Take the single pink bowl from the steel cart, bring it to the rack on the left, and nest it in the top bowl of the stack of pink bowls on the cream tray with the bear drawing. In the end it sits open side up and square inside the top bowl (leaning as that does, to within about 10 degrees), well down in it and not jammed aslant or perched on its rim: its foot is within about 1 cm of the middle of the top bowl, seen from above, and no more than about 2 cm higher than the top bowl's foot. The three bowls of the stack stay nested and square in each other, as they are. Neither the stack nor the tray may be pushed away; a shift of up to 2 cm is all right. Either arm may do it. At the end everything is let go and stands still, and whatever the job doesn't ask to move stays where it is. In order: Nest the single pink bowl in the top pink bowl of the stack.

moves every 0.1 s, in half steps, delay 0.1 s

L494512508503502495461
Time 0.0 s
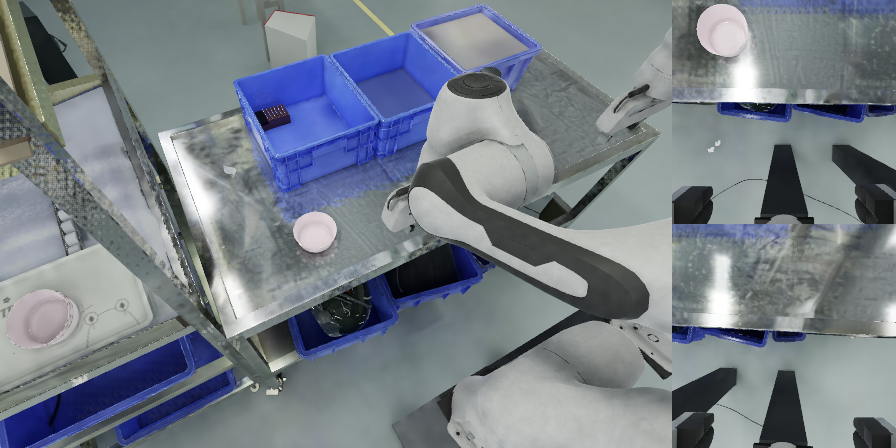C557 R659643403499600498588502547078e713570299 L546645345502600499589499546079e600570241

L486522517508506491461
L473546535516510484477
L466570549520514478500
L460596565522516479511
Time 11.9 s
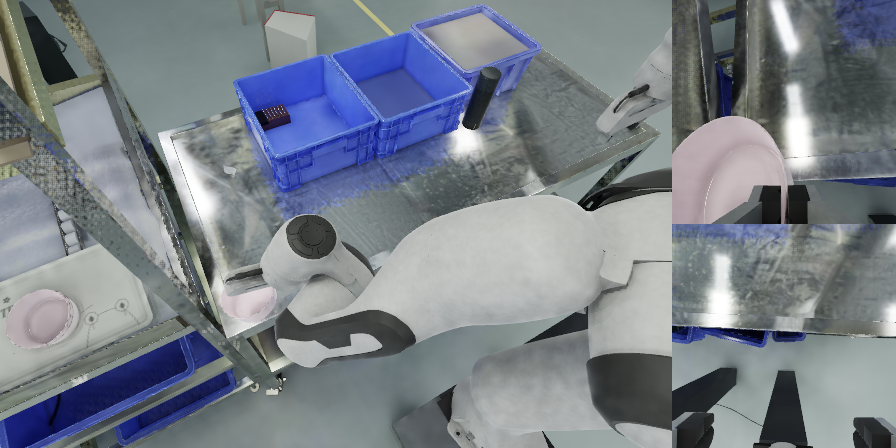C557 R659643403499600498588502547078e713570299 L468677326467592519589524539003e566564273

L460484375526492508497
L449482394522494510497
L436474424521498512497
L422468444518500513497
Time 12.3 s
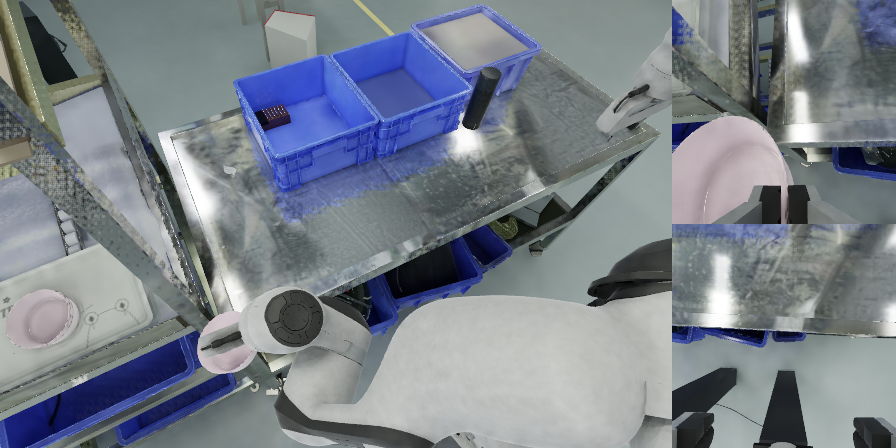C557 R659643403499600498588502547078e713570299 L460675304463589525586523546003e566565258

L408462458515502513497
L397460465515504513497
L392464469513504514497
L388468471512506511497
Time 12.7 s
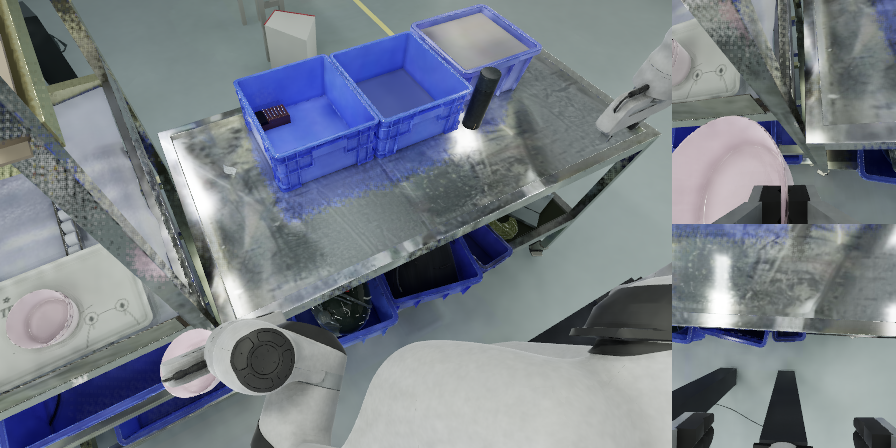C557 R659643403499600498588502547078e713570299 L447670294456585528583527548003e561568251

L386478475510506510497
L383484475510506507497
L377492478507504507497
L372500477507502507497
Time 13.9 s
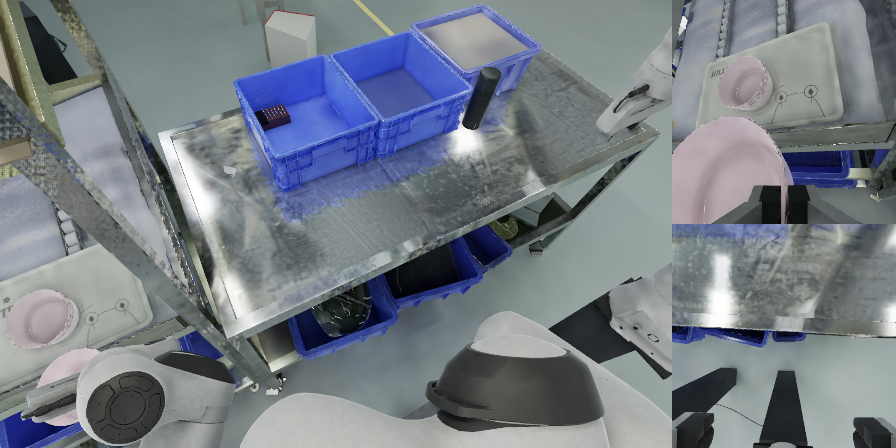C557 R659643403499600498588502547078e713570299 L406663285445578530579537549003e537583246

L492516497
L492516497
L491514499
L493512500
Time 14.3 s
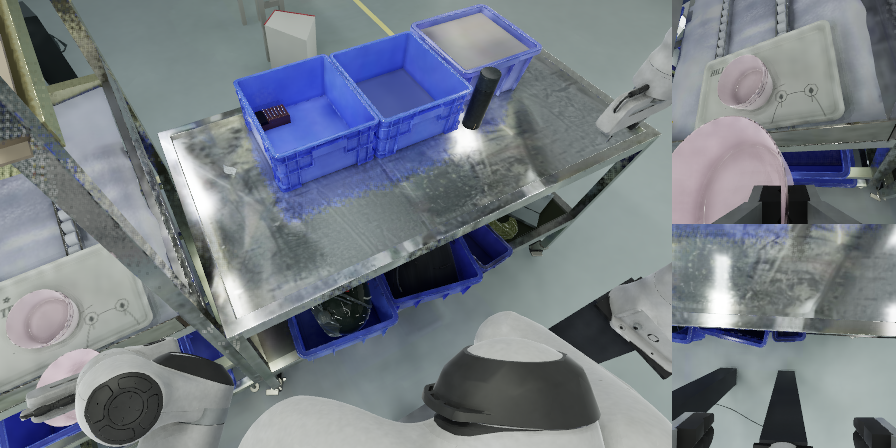C557 R659643403499600498588502547078e713570299 L405663284445578529579538549003e537583245

L494506501
hold
hold
L500496500
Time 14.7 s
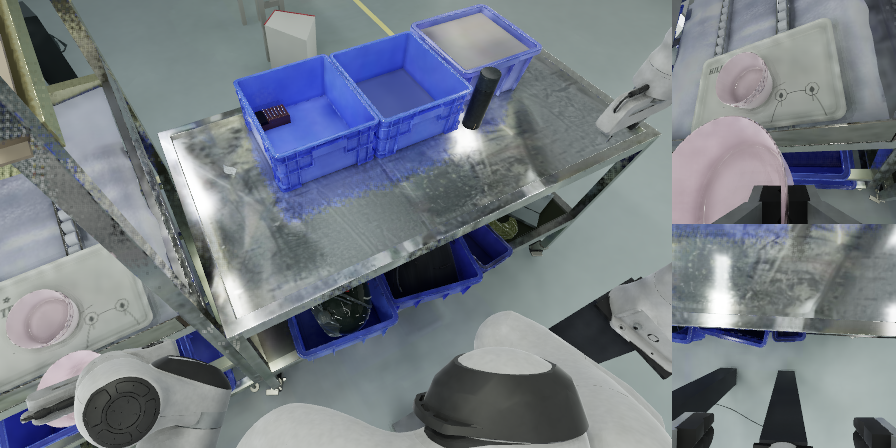C557 R659643403499600498588502547078e713570299 L404665284445578530579536549003e535585244

L503496499
L503496499
L503498499
L503498499
L503498499
L503498499
L503498499
L492496502501502503497
L481496506
L459494513504506505497
L440496519507510505497
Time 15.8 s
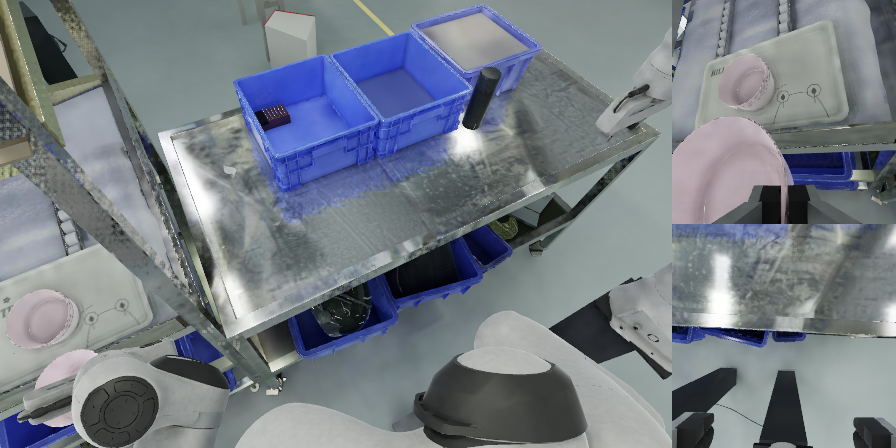C557 R659643403499600498588502547078e713570299 L403664285444578530579537549003e535586244

L416500529510514507497
L398506534512516508497
L388510542513518509497
L385514547515520510497
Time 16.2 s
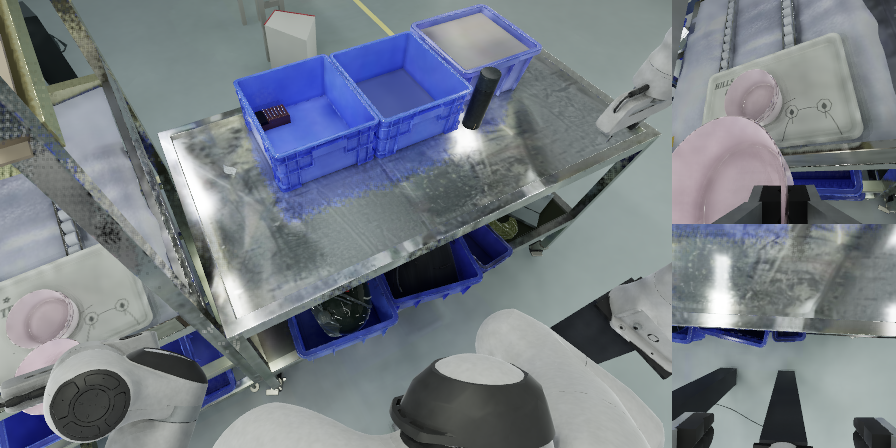C557 R659643403499600498588502547078e713570299 L394661289444576534580538547003e529591244

L389514554514518512497
L393514560512516511497
L400512567510514510497
L407510571510514510497
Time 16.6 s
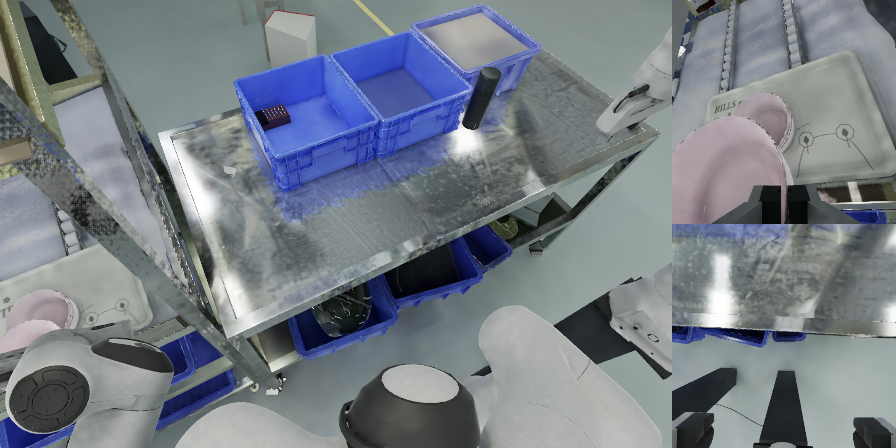C557 R659643403499600498588502547078e713570299 L381662297445572542582538543003e519603246

L412512570509512508497
L417516567508512510497
L427524556506510509497
L436530546504508508497
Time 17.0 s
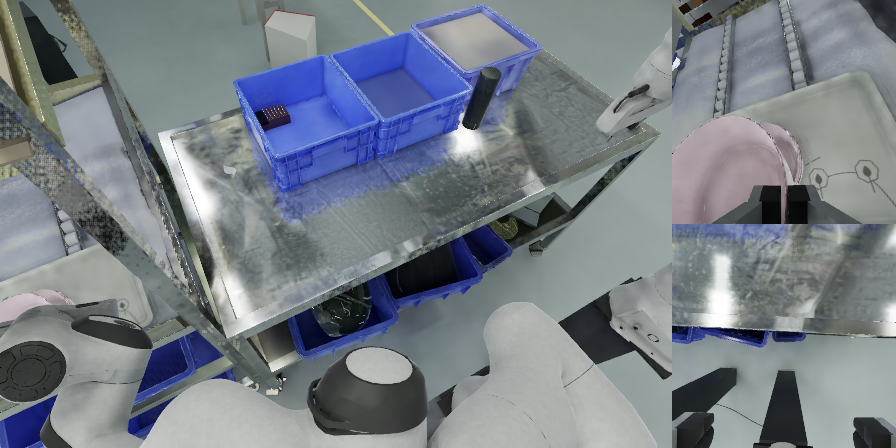C557 R659643403499600498588502547078e713570299 L371663309446570547583538540003e511614253

L449538531504506508497
L457540519503504507497
L468530507501504506497
L477518498501502506497
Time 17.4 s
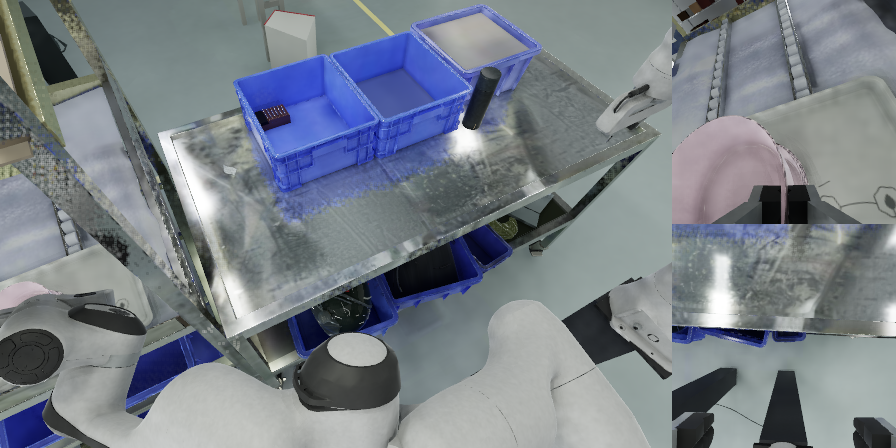C557 R659643403499600498588502547078e713570299 L366668315446568549584538539003e506623260

L482506495501502506497
L487500494498502506497
L489498495498504506497
L491500496499504504497
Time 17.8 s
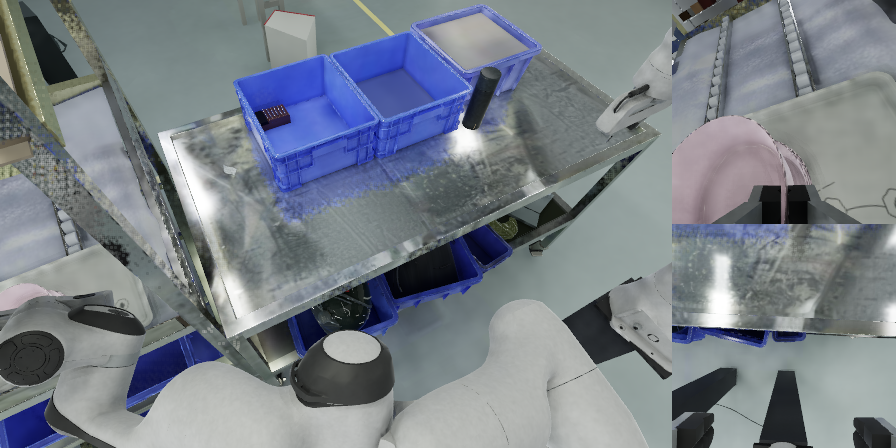C557 R659643403499600498588502547078e713570299 L364669315445568549583538540003e505626261

L491502499
L494504501
L496504502
hold
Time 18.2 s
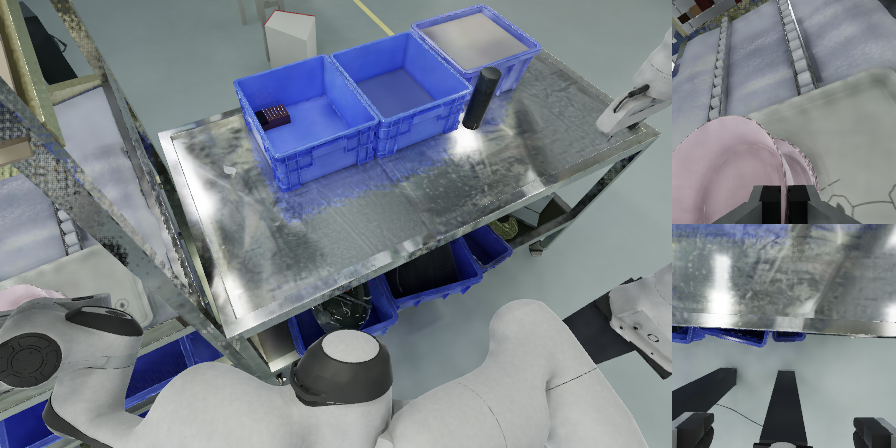C557 R659643403499600498588502547078e713570299 L363669315445568549583540538003e505627262

L501496503
L502494501
L502494501
L503496499
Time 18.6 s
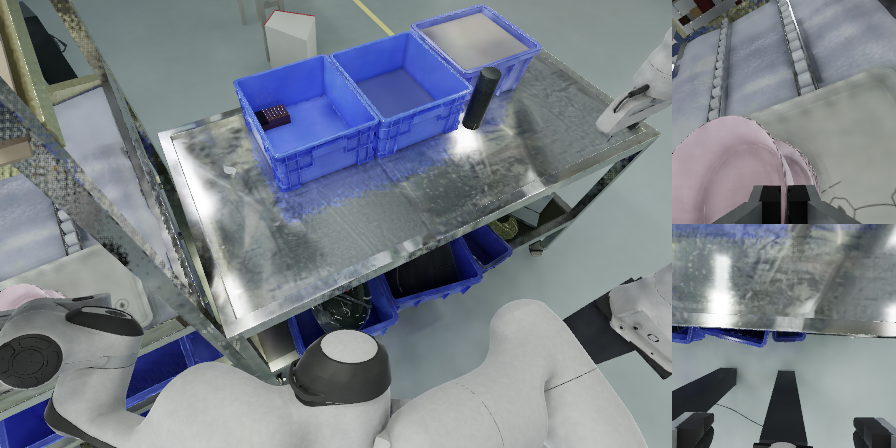C557 R659643403499600498588502547078e713570299 L363670315445567550583540538003e505628262

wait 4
L503508499
L502518501
L501526503
L499532504
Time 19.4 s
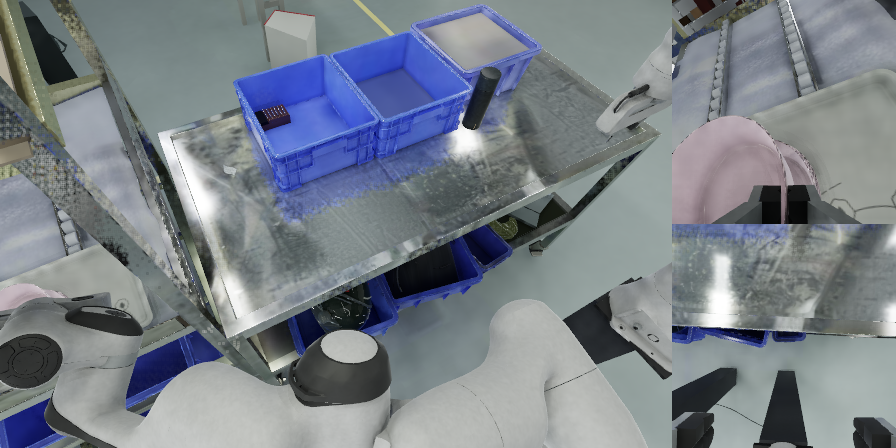C557 R659643403499600498588502547078e713570299 L363670315445567550583540538003e505628262

L498534506
L495534507
L494532508
L492530509
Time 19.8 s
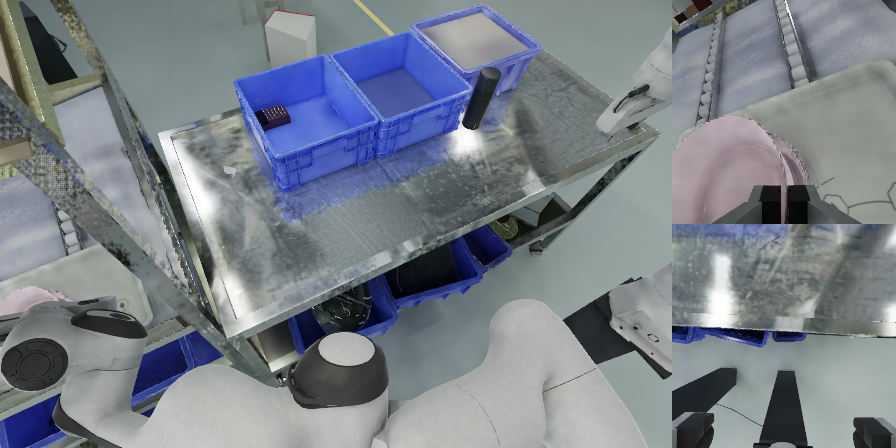C557 R659643403499600498588502547078e713570299 L364675315447568551584538538003e505630262

L490520508
L490510508498498506497
L488504506500498507497
L490500508498498506497
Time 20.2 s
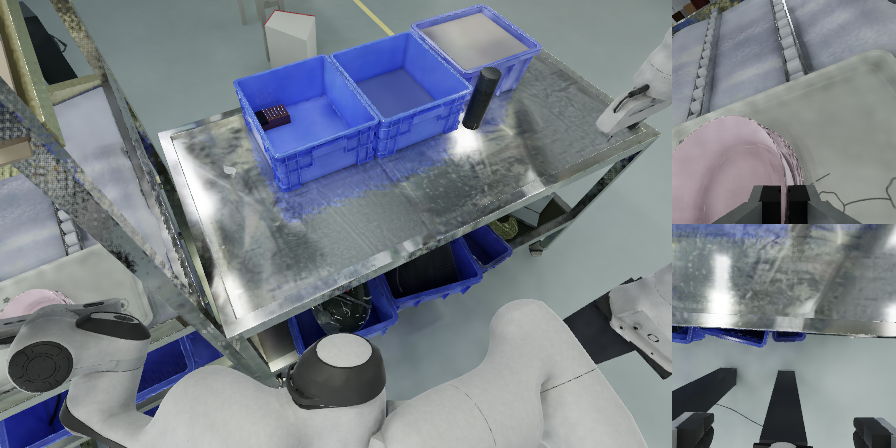C557 R659643403499600498588502547078e713570299 L364678316447568551585538537003e504631262

L491498506498498506497
L491500506499496504497
L491502506
L493504503
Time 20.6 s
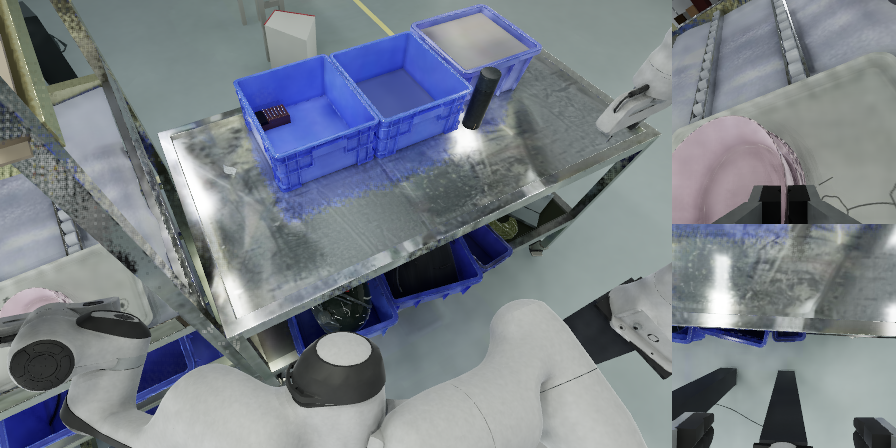C557 R659643403499600498588502547078e713570299 L363677316446567551584539538003e504632263

L496504499
L498502496
L499500494
hold
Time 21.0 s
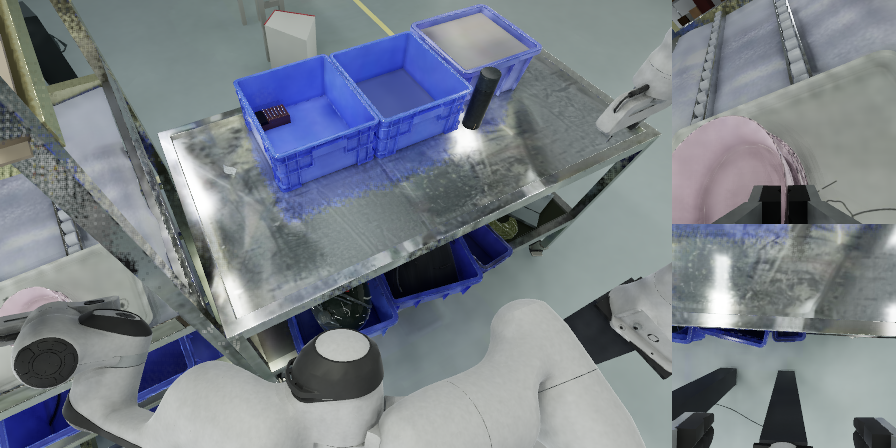C557 R659643403499600498588502547078e713570299 L362678317445566551583540538003e504633264

hold
hold
hold
hold
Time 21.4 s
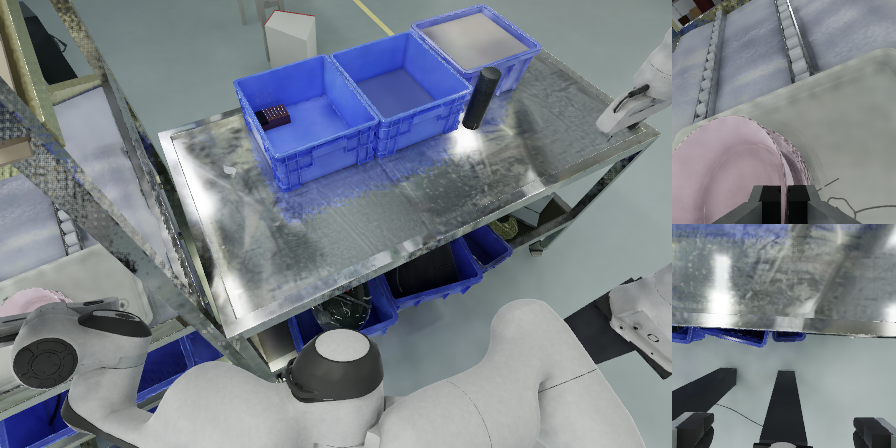C557 R659643403499600498588502547078e713570299 L362678316445567550583540538003e504633264

hold
hold
hold
L503500502500502500526
